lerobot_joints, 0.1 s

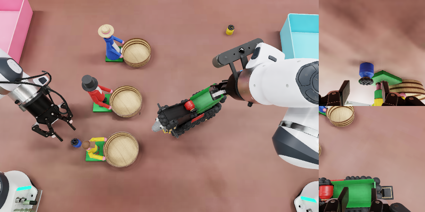R joints 37 -20 13 -157 -19 163 41, 316 -156 248, 41 23 -88, 47 -88 -1, 36. L joints -53 11 40 -158 -53 120 -10, 208 358 60, -50 -52 -69, 71 -70 1, 49. Camera -4 -1 896, 36 3 -93, 3 -100 -2
{"right_j1.pos": 37.4, "right_j2.pos": -20.4, "right_j3.pos": 13.4, "right_j4.pos": -156.6, "right_j5.pos": -18.7, "right_j6.pos": 162.6, "right_j7.pos": 40.7, "right_grip.pos": 41, "left_j1.pos": -53.2, "left_j2.pos": 10.6, "left_j3.pos": 39.8, "left_j4.pos": -157.9, "left_j5.pos": -53.3, "left_j6.pos": 119.7, "left_j7.pos": -9.7, "left_grip.pos": 56}

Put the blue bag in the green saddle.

{"right_j1.pos": 37.1, "right_j2.pos": -21.6, "right_j3.pos": 9.0, "right_j4.pos": -158.3, "right_j5.pos": -16.4, "right_j6.pos": 160.8, "right_j7.pos": 38.4, "right_grip.pos": 40, "left_j1.pos": -54.3, "left_j2.pos": 14.3, "left_j3.pos": 36.1, "left_j4.pos": -158.3, "left_j5.pos": -59.2, "left_j6.pos": 122.3, "left_j7.pos": -7.0, "left_grip.pos": 56}
